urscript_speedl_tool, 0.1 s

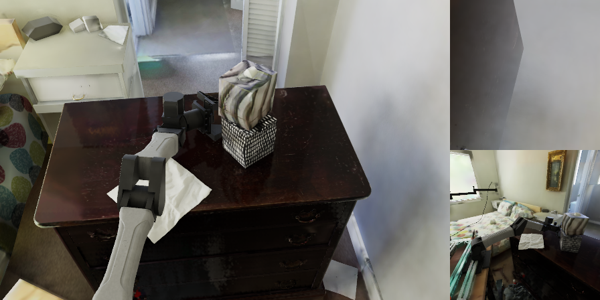R 20 788 853, 83 15 53, 3 -97 23, 74. Camera 860, 0 74 67, 100 0 0

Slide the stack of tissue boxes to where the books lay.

speedl(in_tool([-0.038, 0.024, 0.009, -0.02, -0.02, 0.02]), a=5)
rq_move(0)
